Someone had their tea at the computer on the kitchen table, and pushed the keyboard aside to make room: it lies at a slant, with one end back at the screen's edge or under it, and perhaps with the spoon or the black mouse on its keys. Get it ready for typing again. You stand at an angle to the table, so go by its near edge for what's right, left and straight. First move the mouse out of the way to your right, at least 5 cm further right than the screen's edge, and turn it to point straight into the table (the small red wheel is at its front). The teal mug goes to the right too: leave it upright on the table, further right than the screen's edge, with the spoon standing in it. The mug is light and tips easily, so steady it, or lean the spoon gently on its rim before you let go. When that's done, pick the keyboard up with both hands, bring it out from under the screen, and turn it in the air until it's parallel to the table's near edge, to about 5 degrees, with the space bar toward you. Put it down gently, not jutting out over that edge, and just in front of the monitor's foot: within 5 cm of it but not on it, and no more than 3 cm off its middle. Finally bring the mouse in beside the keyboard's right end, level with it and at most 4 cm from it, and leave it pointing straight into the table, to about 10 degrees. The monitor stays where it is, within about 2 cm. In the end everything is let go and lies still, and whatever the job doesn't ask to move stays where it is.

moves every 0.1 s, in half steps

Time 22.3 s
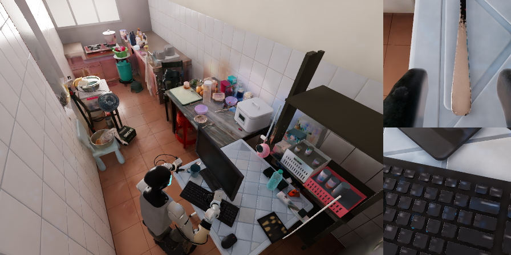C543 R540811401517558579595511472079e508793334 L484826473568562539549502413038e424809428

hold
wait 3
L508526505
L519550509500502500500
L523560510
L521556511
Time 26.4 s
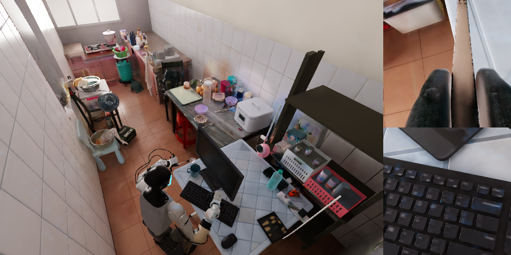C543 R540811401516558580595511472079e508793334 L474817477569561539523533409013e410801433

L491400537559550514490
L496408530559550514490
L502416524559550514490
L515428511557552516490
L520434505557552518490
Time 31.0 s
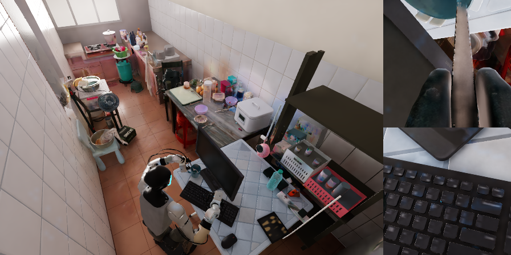C543 R540811401516558580595512472079e508793334 L497807471549577541413546517013e430782447

hold
hold
hold
L500498500500500500540
L498498498500500500540
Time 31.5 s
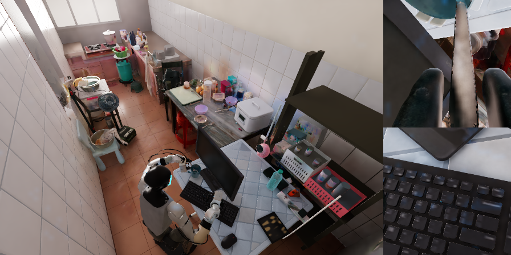C543 R540811401516558580595512472079e508793334 L497806471549577541413546518031e430782447

L498498498498500500540
L498498498498500500524
L490484495500500498510
L483470491
L477456486
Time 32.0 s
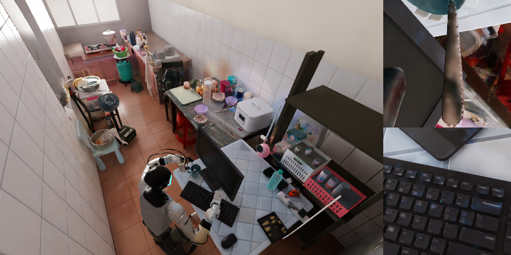C543 R540811401516558580595512472079e508793334 L495804470548577542412545518065e429781447

L475452486
L475450484e474468508
L477450484e474462506
L483474487
L493500486494502502500
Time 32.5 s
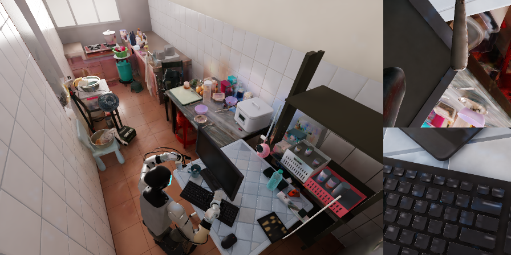C543 R540811401516558580595512472079e508793334 L490794468550576542413547519065e424776448

L498504496
hold
hold
L496502500
hold
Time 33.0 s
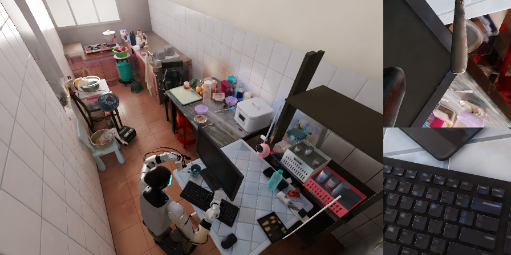C543 R540811401516558580595512472079e508793334 L490795467550577541413546518065e424775448

hold
hold
hold
L490514499475498488517
L480526497452498475517
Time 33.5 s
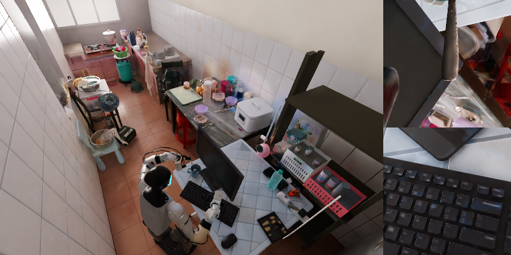C543 R540811401516558580595512472079e508793334 L488798467550579535414549513076e422776448

L476526498435498462509
L480514495433500457500
L485512485435496457500
L488508479435492457500
L497504460437482462500
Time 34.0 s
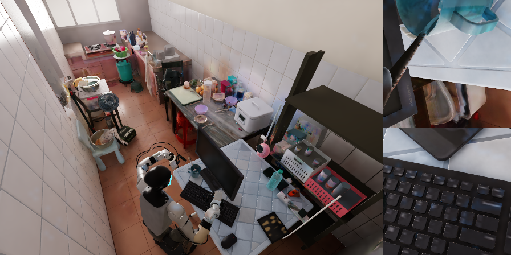C543 R540811401516558580595512472079e508793334 L483806464569572499430567476081e411782444

L504502446437474466500
L511500427440466470500
L514498419440462472500
R485500539499490512500 L516498421440458476500
R469500578498482524500 L517502425440456478500
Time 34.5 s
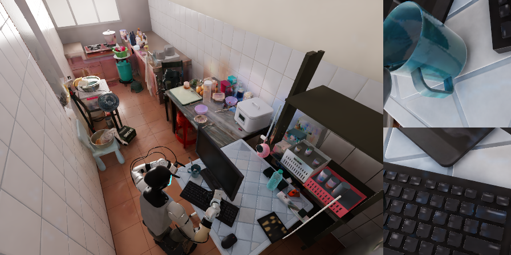C543 R539810406512557581596514475079e510793338 L484810448583554490456555429081e403789438

R455508601494476534500 L518510439445452484500
R451518600491476537500 L519518451449448490500
R449520598490478531500 L518526467454444495500
R451520598490480523500 L514538477454442501500
R455518599488486507500 L513542483454440505500
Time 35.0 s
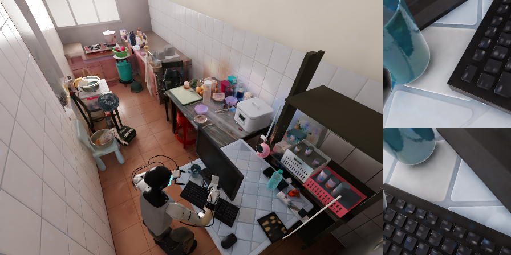C543 R528809430486559580594533492079e518791361 L489815439588547507496522403081e407802430

R461516601487490491500 L511546483456440507500
R463514603488494477500 L509548483457440509500
R467510605488496471500 L509550483457440509500
R473508594490498471500e482470581 L507544485461446509500
R480506582492498470500 L503544490467452508500
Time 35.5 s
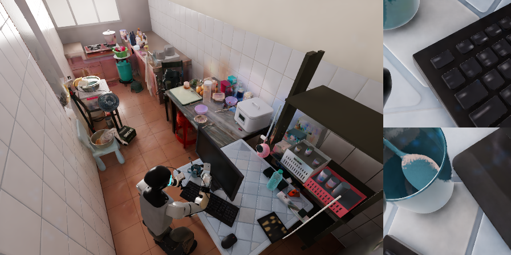C543 R520811453492566574598518495079e515787381 L493824436578556528540490409081e422816413

R482506559494498478500 L501532490476466508500e531510454
R483502545497496484500 L501524490482476505500e518504471
R498498524497500490500 L503510488490492501500
R499494514500498494500 L505500488496498498500
R499492508 L505498488
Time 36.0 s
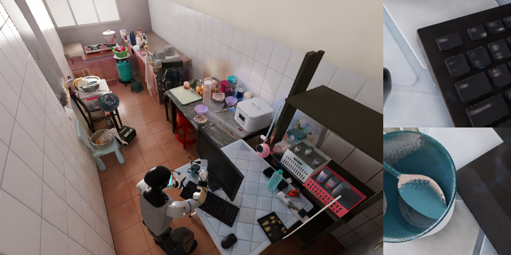C543 R518813459496569572599511495079e513784387 L493828437571562534554484417081e426817408

R497490508 L503498488
R496488506 L505498486
R496488506 L505498486
R496490506 L505498488
R496492504 L505496490
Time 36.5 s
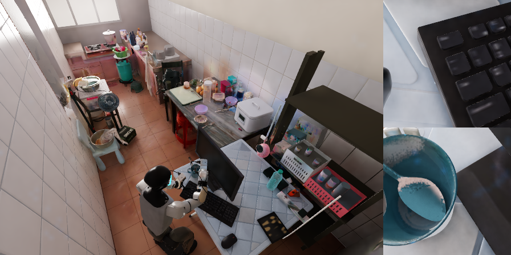C543 R518812460497569572599509496079e512784388 L493828437571562534554484417081e426817408

R498496502 L503496492
L502498494
hold
hold
hold
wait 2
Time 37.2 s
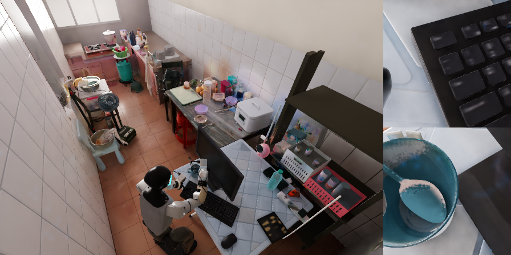C543 R518812460497569573600509496079e512784388 L493827436572561533553483417081e426817407

R499520512500502500462
R498540526500502500462
R502548528498502500476
R508544524498502498494
R507532518
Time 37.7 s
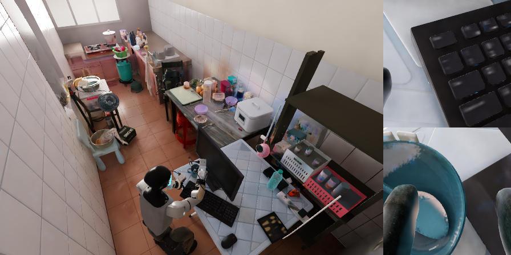C543 R517819465496569573599509496042e509784391 L493827436572561533553483417081e426817407

R505526512
R504514506
R502506502
R502502502
hold
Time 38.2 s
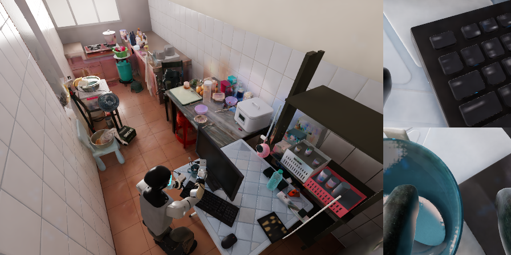C543 R518821466497569573600509496042e508783393 L493827436572561533553483417081e426817407

R502502500500500500493
R500500500500500500493
R500500500500500500486
R502500500500500500486
R500500500500500500486
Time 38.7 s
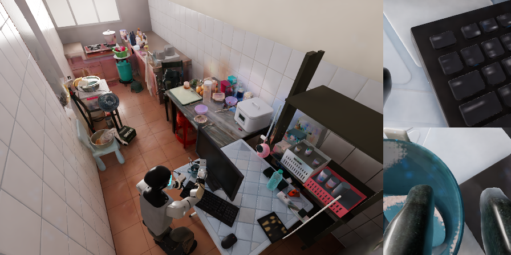C543 R518821466497569573600509496022e508783393 L493827436572561533553483417081e426817407

R500500500500500500486
R502500500500500500488
R502500500500500500491
R502502498500500500493
R502502498500500500495
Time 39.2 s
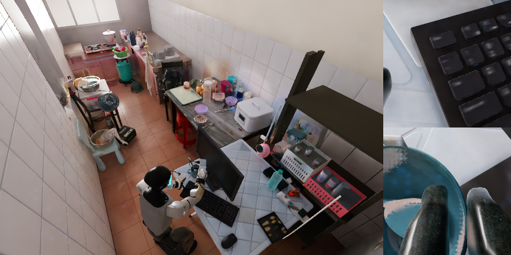C543 R517821467496568573600509496009e508783393 L493827436572561533553483417081e426817407

R500502498500500500495
R502490496
R502476494
R500466494
R492456501
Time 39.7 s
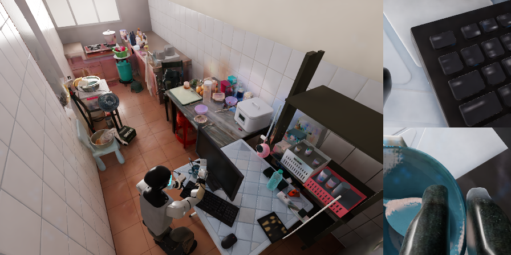C543 R519819465498570572600508495009e509783392 L493827436572561533553483417081e426817407

R492452503
R494450502
R496466502
R494478502
R494486504
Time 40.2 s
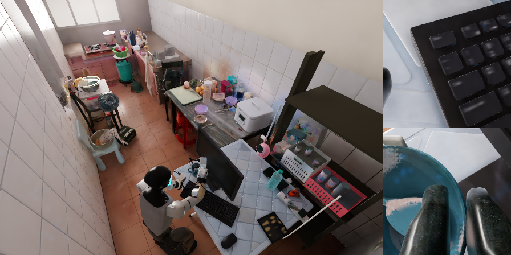C543 R518813464498570571600508495009e510781392 L493827436572561533553483417081e426817407

R496486506
R498490504
R498490504
R498490504
R498492504
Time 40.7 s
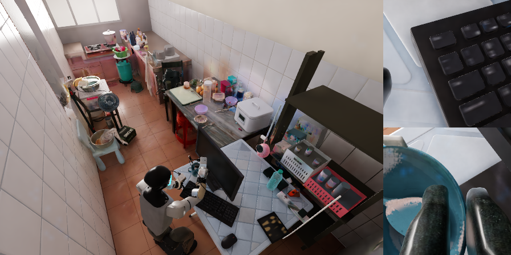C543 R518812465497569572600508496009e510781392 L493827436572561533553483417081e426817407

R498494502
hold
hold
hold
hold
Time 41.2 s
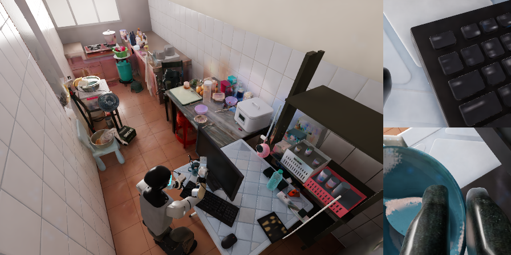C543 R518811465497568573600509496009e511781391 L493827436572561533553483417081e426817407

R512502471498506500492
R524502442498510500492
R536498415500512498492
R534490407502512500492
R535488399502512500492
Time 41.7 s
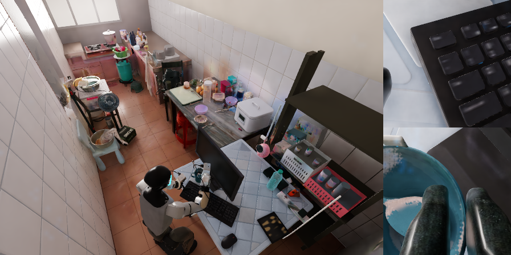C543 R525813449503570572599509487009e515788379 L493827436572561533553483417081e426817407

R539486395502514500492
R542488391502514500492
R544488389502514500492
R546490388502516500492
R544490389502516500492
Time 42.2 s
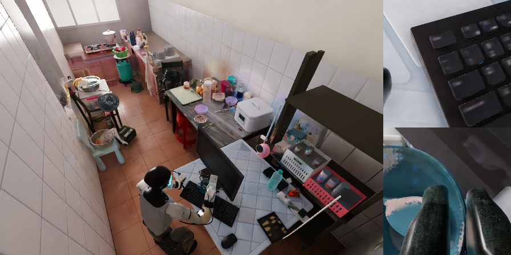C543 R536812423512570570596508475009e518791358 L493827436572561533553483417081e426817407

R546492388502516500492e498474384
R548490388504516500492e492462382
R547488394506516502492
R547484400508516501492
R557484396506522498492
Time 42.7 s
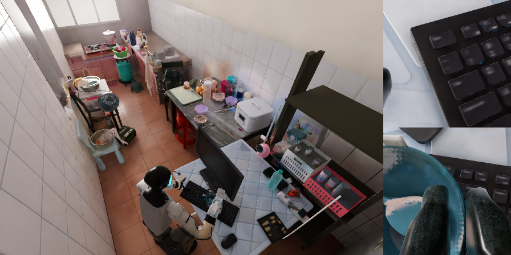C543 R545812398519571568593510464009e515785336 L493827436572561533553483417081e426817407

R566486391504530496492
R577492394502542496492
R583492398500550494492
R587500398498560496492
R589508393496568498492
